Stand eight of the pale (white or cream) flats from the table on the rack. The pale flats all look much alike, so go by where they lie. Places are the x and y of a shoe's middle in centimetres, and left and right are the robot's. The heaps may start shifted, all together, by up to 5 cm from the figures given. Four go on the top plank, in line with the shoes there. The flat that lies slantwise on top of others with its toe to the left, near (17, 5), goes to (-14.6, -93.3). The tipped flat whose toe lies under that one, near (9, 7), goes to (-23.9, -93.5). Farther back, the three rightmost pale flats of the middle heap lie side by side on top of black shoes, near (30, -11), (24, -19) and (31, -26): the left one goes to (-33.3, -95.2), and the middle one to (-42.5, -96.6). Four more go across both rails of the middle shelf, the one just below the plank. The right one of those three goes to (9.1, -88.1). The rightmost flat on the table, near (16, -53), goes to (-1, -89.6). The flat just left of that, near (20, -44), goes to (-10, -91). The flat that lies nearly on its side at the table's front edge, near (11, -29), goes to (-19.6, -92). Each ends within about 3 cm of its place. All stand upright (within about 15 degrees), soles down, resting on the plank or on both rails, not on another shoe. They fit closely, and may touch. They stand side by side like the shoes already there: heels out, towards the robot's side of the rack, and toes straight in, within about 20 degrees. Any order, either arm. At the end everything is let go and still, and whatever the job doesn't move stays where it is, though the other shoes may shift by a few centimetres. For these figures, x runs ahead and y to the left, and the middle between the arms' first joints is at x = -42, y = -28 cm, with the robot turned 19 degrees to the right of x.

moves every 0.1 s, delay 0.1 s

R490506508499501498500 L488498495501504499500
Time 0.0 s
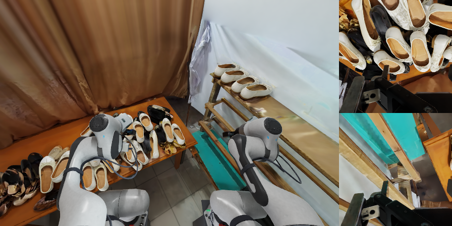C547 R600681367500590545400499502088e584635220 L436678370500589546400497505088e448636220

R481513516498503495500 L476495489502507499500
R465523529498505492500 L458491481503513498500
R452532540497507489500 L445486473505516497500
R443539546497506489500 L435481465506519497500
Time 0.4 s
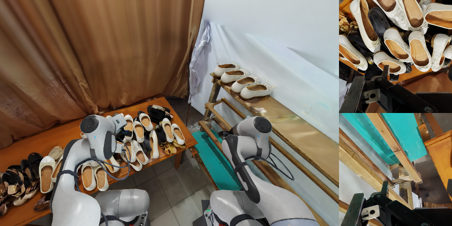C547 R595684371506590544400504505088e582632223 L429679368505588547401499513088e445637220

R438543549497506489500 L432478461507521497500
R436543548499504491500 L432478460507522497500
R437540547500504492500 L433478461507522497500
R437538545502502493500 L435478463507523497500
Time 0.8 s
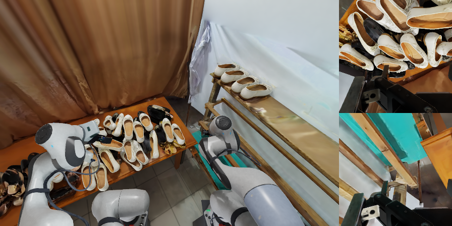C547 R575697382518589542402515510088e576622237 L407674358519585550405502532088e439643216

R436536543503501495500 L436478467506524497500
R433537540504499497500 L436478469506524497500
R430537537506498500500 L435478471506524497500
R427537534507496502500 L432479472505524497500
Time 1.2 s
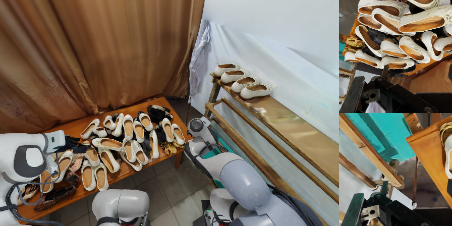C547 R555710391524586545403521511088e568615255 L387670346534580550415503553088e428646216

R425538530508495504500 L430479472504524497500
R424538526510493506500 L428480472504524497500
R422537522511491508500 L427480472504524498500
R426535518511490510500 L430480474503522499500
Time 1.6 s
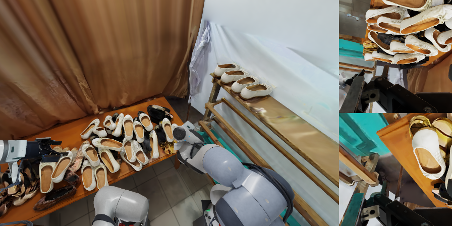C547 R532722397519582554402518507088e560614270 L367665336550573546430502571088e411649221

R430531515511490510500 L435481476502520500500
R445523512510492508500 L447482481501516500500
R459516511510493505500 L457484484501513501500
R480507511509496501500 L472488490500508502500
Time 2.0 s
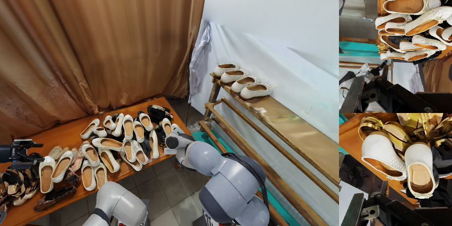C547 R510733399503579561400505498088e550617279 L350662329560569539445501583088e396650232

R492501510509499498500 L484492493499505503500
R499497510507500497500 L492495495499503503500
R500495509506500498500 L496497495498502503500
R500495509505500498500 L497499496498502503500
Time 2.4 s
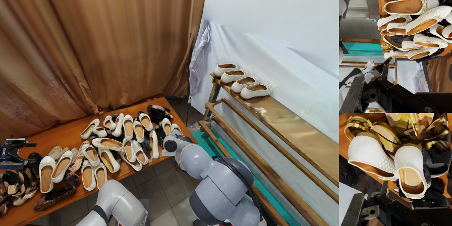C547 R507735399501577564400505496088e543621278 L345659328562569538448500585088e391650238

R500495508505500499500 L498500497498502502500
R501495508504500499500 L498500498
R502497506503500498500
R502498504
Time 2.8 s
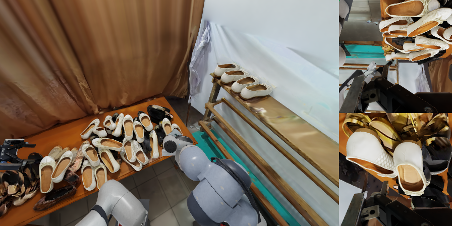C547 R506734401501575566400505496088e541622277 L345659327561570536449500586088e391649239

R501499502
hold
hold
hold
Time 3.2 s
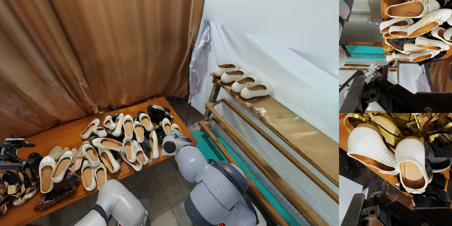C547 R507734402502574567400507496088e539623276 L344659327561571535450501586088e391649240

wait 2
R500513508
R500526516500500500500
R501540527
R503548535502500498500
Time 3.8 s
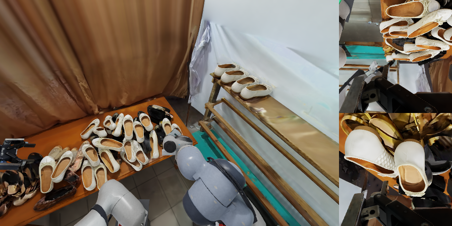C547 R506738403501575566400506495088e536625279 L344659327561571535450501586088e391649240

R503544535503500497500
R501539532503500497500
R497525523503501498500
R493513516503501500500
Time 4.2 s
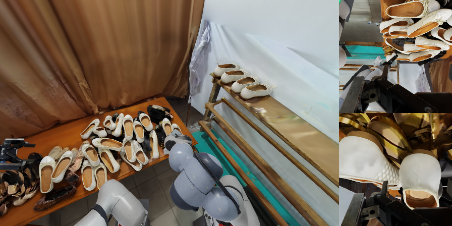C547 R509751412503575566401508495088e526634289 L344659327561571535450501586088e391649240

R491503509503501501500
R490497505502500502500
R491496503502500502460
R491496503502500503460
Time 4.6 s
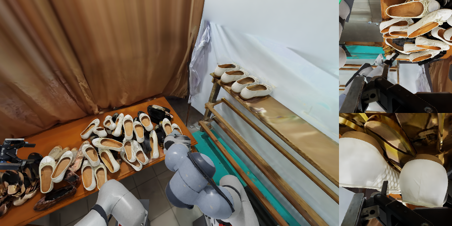C547 R509754414504574567401510495088e523639291 L344659327561571535450501586088e391649240

R492497503502500502460
R500499504501502500460
R503500504501503499460
R504501504501503499460
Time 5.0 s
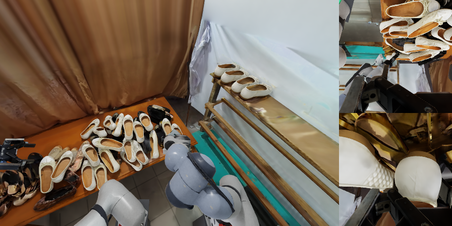C547 R506753414500574567401507493060e523639291 L344659327561571535450501586088e391649240

R504490504501503499460
R504478504501503499460
R504458504501503499490
R504440503501503499490
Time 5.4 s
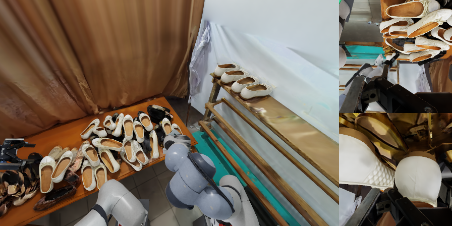C547 R507752415501574568401508493059e524638290 L344659327561571535450501586088e391649240

R500432500
R497434495
R497456490496499502490
R499476488495499502490
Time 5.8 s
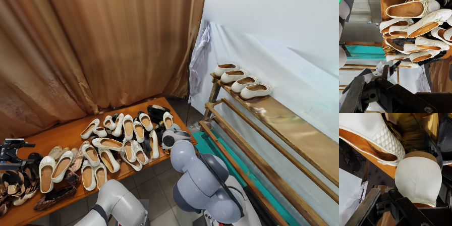C547 R507735418504570571400509497059e530630286 L344659327561571535450501586088e391649240

R501492488495499501490
R503498489496499500490
R502499490496499499490
R501498491497499500490
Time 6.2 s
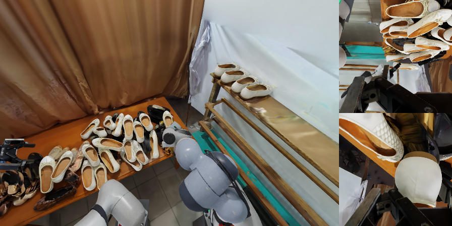C547 R507732417503572570400508497059e536626286 L344659327561571535450501586088e391649240

R500496493497499500490
R500496494
R500497496
R500499498
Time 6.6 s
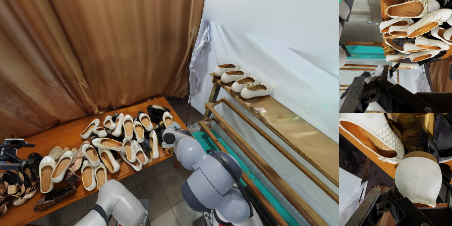C547 R507731415503573568401509495059e538624286 L344659327561571535450500586088e391649240

hold
hold
R500500502
R500500503
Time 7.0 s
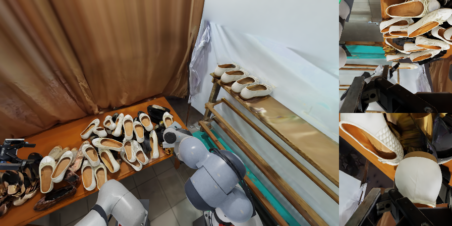C547 R507731414502574567400508495058e540622286 L344659327561571535450500587088e391649239

R500500503
R500500503
R499500503
R499500503
R499500503
R499501502
R499501502
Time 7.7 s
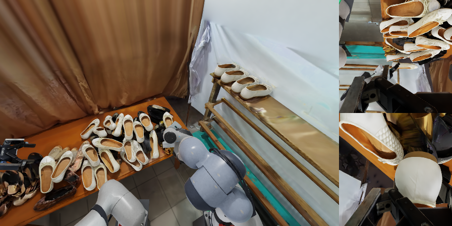C547 R507731414502574567400508495058e540623286 L344659327561571535450500586088e391649239

R500500502
R500500503
R500500503
R500499503
R499499502
R499499502
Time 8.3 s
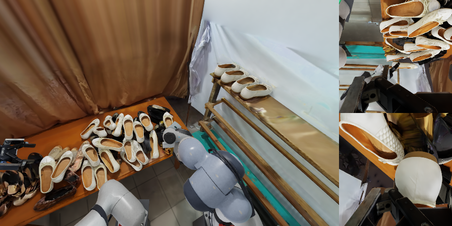C547 R507731415503574568400509495058e539623286 L344659327561571535450500587088e391649239

hold
hold
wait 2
R503492493500506500490
R506483486500512500490
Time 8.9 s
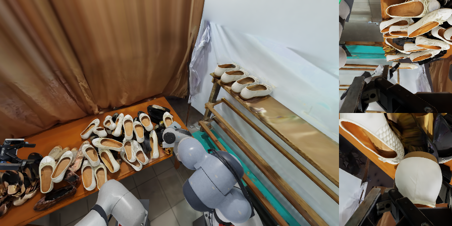C547 R507731415504573568401509496058e539623285 L344659327561571535450500586088e391649239

R511469474499521498490
R513459463499527497490
R515454453497531497490
R517454448496534498490
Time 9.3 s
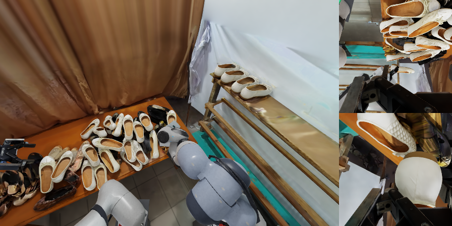C547 R511721411520571567402512517058e541622276 L344659327561571535450500586088e391649239

R524456447495535498490
R529457450496536497490
R536455453497537496490
R541453454498538494490
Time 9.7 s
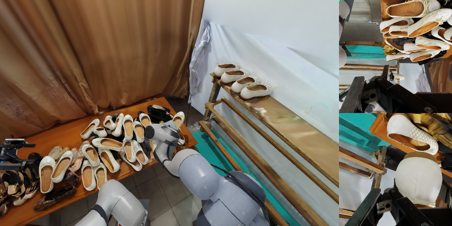C547 R515706396543573553414514549058e546620265 L344659327561571535450500586088e391649239

R548449453498538493490
R553447451498538492490
R564449451498535493490
R573453452498532493490
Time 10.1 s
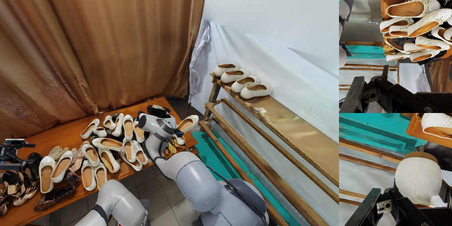C547 R525691383562572531439519577058e545622260 L344659327561571535450500586088e391649239

R585464459498525495490
R593475466498519496490
R599487477498513496490
R604496484496509496490
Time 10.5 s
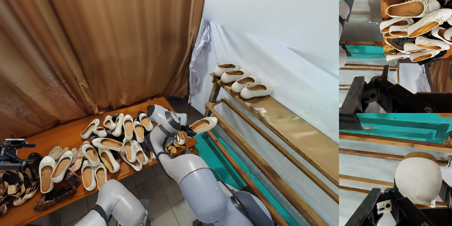C547 R545678374569570516461519590058e546624255 L344659327561571535450500586088e391649239

R604502496496506495490
R604505506496503494490
R601508515495501494490
R598511521494501495490
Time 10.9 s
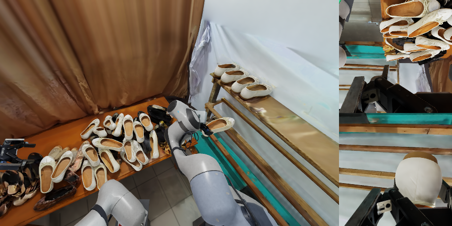C547 R571676376570571512467517593058e547624251 L344659327561571535450500586088e391649239

R595513525494500495490
R592515527493500496490
R586519528492499497490
R581523528491499498490
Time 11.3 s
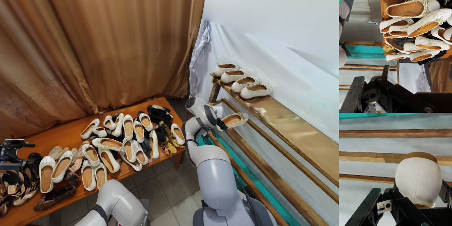C547 R596674385572568512469516594058e546623257 L344659327561571535450500586088e391649239

R571525526491499499490
R563527523491499500490
R552527519491498501490
R545527517492498501490
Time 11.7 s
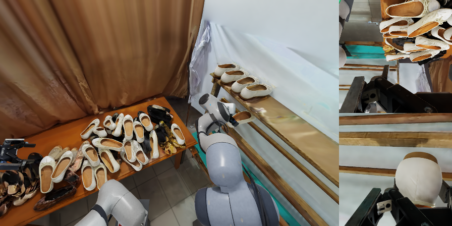C547 R614676393573567511470517594058e549619267 L344659327561571535450500586088e391649239

R533531511492498501490
R524536506492498500490
R516538502492499500490
R511538500493499500490
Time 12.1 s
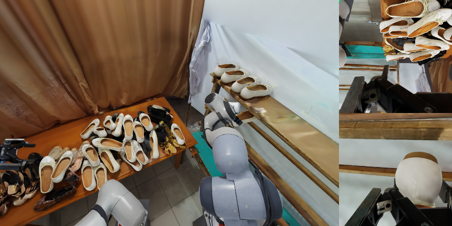C547 R622679397573568511469518593058e552616273 L344659327561571535450500586088e391649239

R510536498494499499490
R510535497494499499490
R511531495494500499490
R511528495494500499490
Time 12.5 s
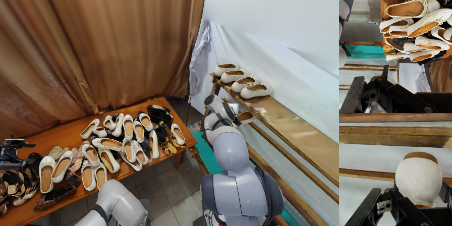C547 R622683398572568511469518593058e554615274 L344659327561571535450500586088e391649239

R511525496494500499490
R511524496494499499490
R511524496494499499490
R512524496494499499490
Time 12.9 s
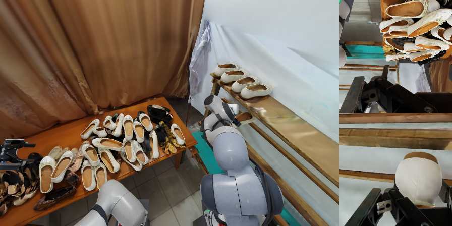C547 R622684397573568511469519593058e554615275 L344659327561571535450500586088e391649239

R510522497495500500490
R507516499496500501490
R503508500
hold
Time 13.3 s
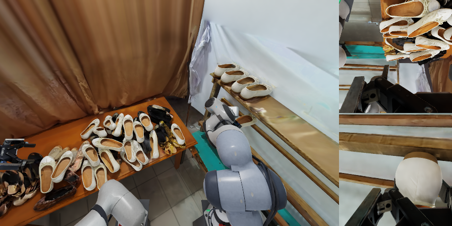C547 R624690396573568508469523592058e557614277 L344659327561571535450500586088e391649239

R499496501
R499496500
R499496500
R499496500500500499517
R499495500500500499517
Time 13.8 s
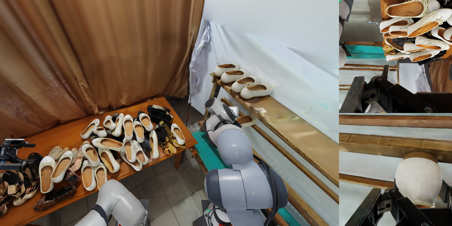C547 R625690397573568508469523592058e557614278 L344659327561571535450500586088e391649239

R499495499500500499517
R500496498500500500511
R489489495
R478483493
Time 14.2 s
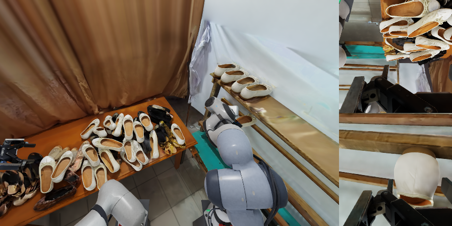C547 R624689398573568509468522592074e557614278 L344659327561571535450500586088e391649239

R459472485
R444465477
R429463465499501501514
R422464456498500500514
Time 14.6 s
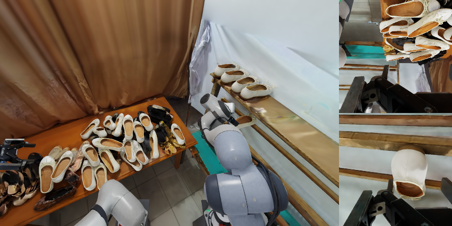C547 R614681397573568509469522592075e556615274 L344659327561571535450500586088e391649239

R418472454498495502513
R416481456497489504500
R430499470496480508500
R445515484496473510500
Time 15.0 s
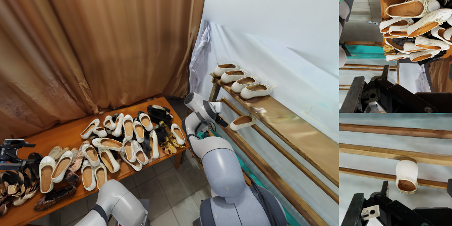C547 R588672388572568513462522590088e552619260 L344659327561571535450500586088e391649239

R465530496495469513500
R477540505495466514500
R482544508495465515500
R482544508495465515500
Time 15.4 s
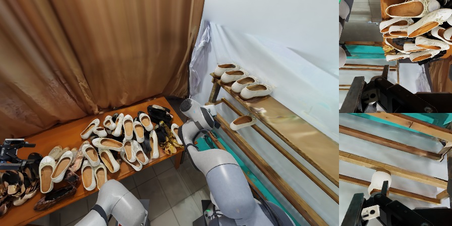C547 R575677390558575531434520573088e556620251 L344659327561571535450500586088e391649239

R476545508495465515500
R472547509494464515500
R463555512494464514500
R456563514493464514500
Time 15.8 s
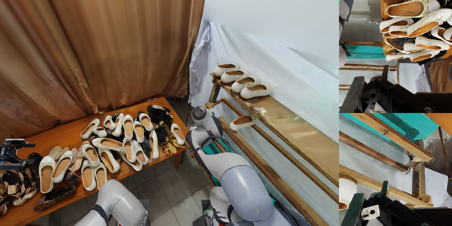C547 R569687394535582545411514543088e565618249 L344659327561571535450500586088e391649239

R448573516493466513500
R442579516492468511500
R439582514493474508500
R437583513493479506500
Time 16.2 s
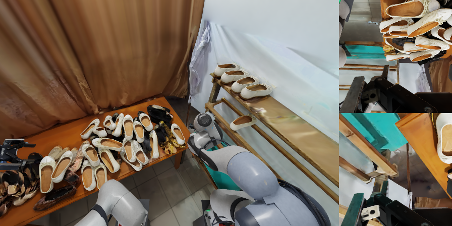C547 R555705399511586549401507510088e573613260 L344659327561571535450500586088e391649239

R440578511494484503500
R443573510495488501500
R454557510497493501500
R462544510497496502500
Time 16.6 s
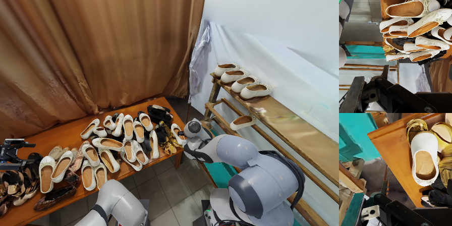C547 R538727401503589546401507492088e574610282 L344659327561571535450500586088e391649239

R477526509498499503500
R487514507498500503500
R494507503
R497504500
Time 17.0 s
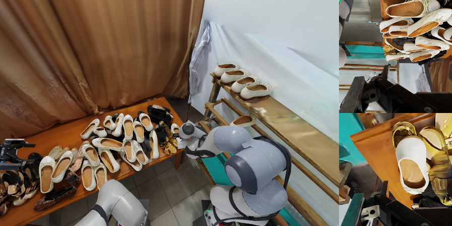C547 R530735404500589545401506489088e575611295 L344659327561571535450500586088e391649239

R499503498
R499503497
R500503497
R501503498
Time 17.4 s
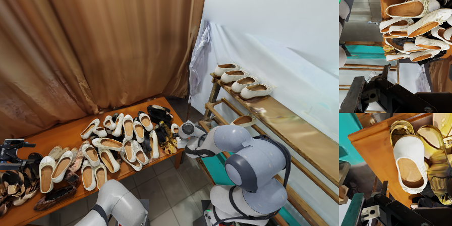C547 R529735404499589545401505489088e576611296 L344659327561571535450500586088e391649239

R502503498
R502503498
R501502498
R501502499
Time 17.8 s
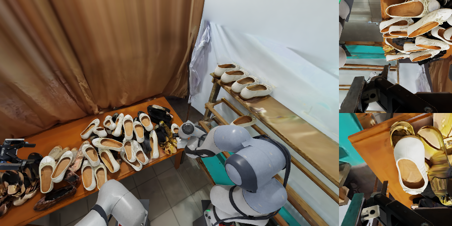C547 R530736404500590544401505489088e576611296 L344659327561571535450500586088e391649239

hold
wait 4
R501512503501499499500
R501515504
R500528509502499498500
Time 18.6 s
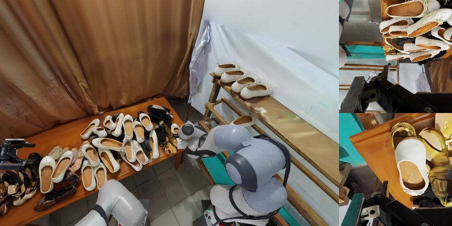C547 R531737403501589545401507489088e577612298 L344659327561571535450500586088e391649239

R498540517501497498500
R496551524502497498500
R495552525
R492549523
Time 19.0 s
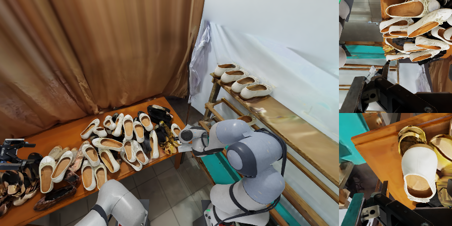C547 R533747405504587549402512487088e582615309 L344659327561571535450500586088e391649239

R490535518
R490520514
R492507510
R494499507
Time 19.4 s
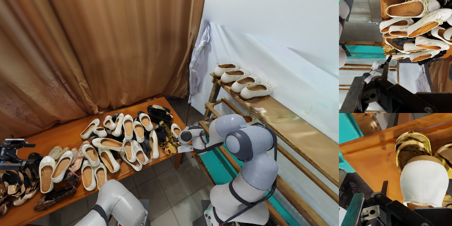C547 R532759409502588547401510486088e586622323 L344659327561571535450500586088e391649239

R495497505502500499460
R496498504501500499460
R497498503501500499460
R498499503501500499460
